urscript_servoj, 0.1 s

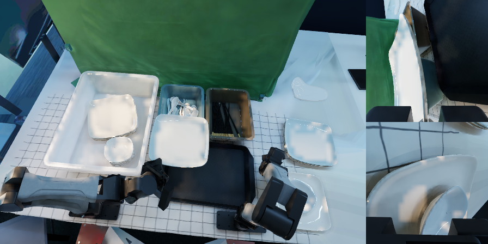R joints -25 79 28 -21 41 -28, 119 -499 41, -6 -70 -71, -4 -71 70, 22. L joints -82 61 40 -17 -37 56, 170 48 190, 69 -53 -49, -48 18 -86, 4. Camera -112 -47 966, 51 2 -86, 7 -100 3
servoj([-0.4384, 1.3752, 0.4839, -0.3616, 0.7160, -0.4966]) # right
rq_move(179) # right
servoj([-1.4259, 1.0658, 0.7026, -0.3014, -0.6474, 0.9797]) # left
rq_move(240) # left

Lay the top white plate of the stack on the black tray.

servoj([-0.4453, 1.3650, 0.4670, -0.3430, 0.6932, -0.5113]) # right
rq_move(184) # right
servoj([-1.5543, 1.1731, 0.7725, -0.3320, -0.8356, 0.8515]) # left
rq_move(255) # left
